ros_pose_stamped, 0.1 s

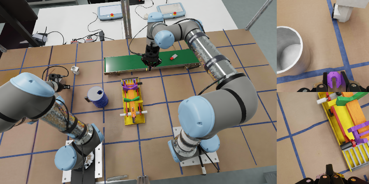R 472 -130 258, -23 9 -97, 34 94 0, 0. L 537 518 40, 49 -8 -87, -15 -99 0, 25. Camera -36 -11 1019, 42 -3 -91, -11 -99 -2
right_pose: {position: {x: 0.4722, y: -0.1297, z: 0.2577}, orientation: {x: -0.172, y: -0.977, z: -0.023, w: 0.120}}
right_gripper: {position: 0.0004}
left_pose: {position: {x: 0.5366, y: 0.5179, z: 0.0399}, orientation: {x: 0.964, y: -0.073, z: 0.256, w: 0.021}}
left_gripper: {position: 0.0253}

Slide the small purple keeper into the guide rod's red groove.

right_pose: {position: {x: 0.4722, y: -0.1297, z: 0.2576}, orientation: {x: -0.172, y: -0.977, z: -0.023, w: 0.121}}
right_gripper: {position: 0.0000}
left_pose: {position: {x: 0.5375, y: 0.5190, z: 0.0501}, orientation: {x: 0.963, y: -0.074, z: 0.257, w: 0.020}}
left_gripper: {position: 0.0002}
